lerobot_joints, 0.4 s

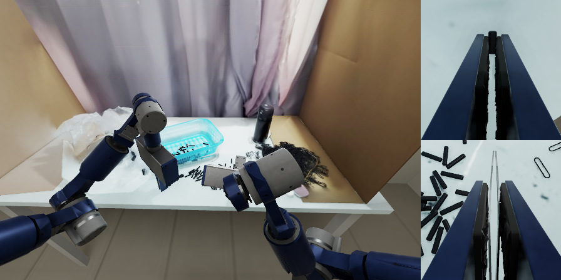R joints -62 118 41 -111 -44 122 35, 473 -83 86, 69 -16 -71, -22 -97 1, 5. L joints -136 -102 136 -90 -32 129 -14, 485 161 13, -2 2 -100, -74 -68 0, 3. Torso joints 342. Base. Head 0 40. Camera 115 1 522, 77 0 -64, 0 -100 0
{"right_j1.pos": -62.3, "right_j2.pos": 118.0, "right_j3.pos": 40.5, "right_j4.pos": -111.4, "right_j5.pos": -44.1, "right_j6.pos": 121.7, "right_j7.pos": 35.1, "right_grip.pos": 6, "left_j1.pos": -135.6, "left_j2.pos": -102.1, "left_j3.pos": 135.6, "left_j4.pos": -90.2, "left_j5.pos": -31.5, "left_j6.pos": 129.0, "left_j7.pos": -14.4, "left_grip.pos": 3, "t1.pos": 341.9, "forward.pos": 0.0, "left.pos": 0.0, "turn_left.pos": 0.0, "pan.pos": 0.0, "tilt.pos": 40.0}

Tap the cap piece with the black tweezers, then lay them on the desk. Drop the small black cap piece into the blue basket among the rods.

{"right_j1.pos": -62.3, "right_j2.pos": 118.0, "right_j3.pos": 40.5, "right_j4.pos": -111.4, "right_j5.pos": -44.1, "right_j6.pos": 121.7, "right_j7.pos": 35.1, "right_grip.pos": 0, "left_j1.pos": -137.9, "left_j2.pos": -102.9, "left_j3.pos": 134.2, "left_j4.pos": -89.9, "left_j5.pos": -32.5, "left_j6.pos": 131.4, "left_j7.pos": -15.3, "left_grip.pos": 0, "t1.pos": 341.9, "forward.pos": -0.1, "left.pos": 0.1, "turn_left.pos": 0.0, "pan.pos": 0.0, "tilt.pos": 39.9}
